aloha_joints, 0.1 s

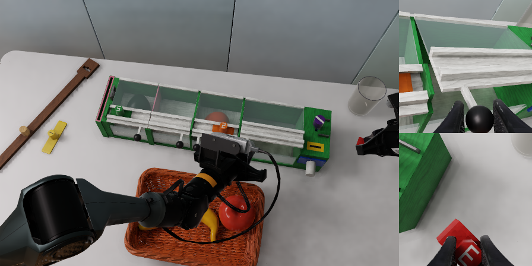R joints -16 106 -72 22 47 -53, 409 -365 137, 33 24 -91, 42 -91 -8, 16. L joints -57 126 -61 -42 -37 -2, 359 -94 126, 74 -50 -46, -32 -86 40, 18. Camera 20 -35 939, 41 5 -91, 12 -99 0
[-0.991, 2.191, -1.066, -0.731, -0.648, -0.027, 0.18, -0.271, 1.846, -1.262, 0.385, 0.813, -0.931, 0.16]

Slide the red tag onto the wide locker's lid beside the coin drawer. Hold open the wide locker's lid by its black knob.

[-0.997, 2.187, -1.067, -0.736, -0.658, -0.016, 0.11, -0.195, 1.850, -1.313, 0.365, 0.910, -0.916, 0.10]
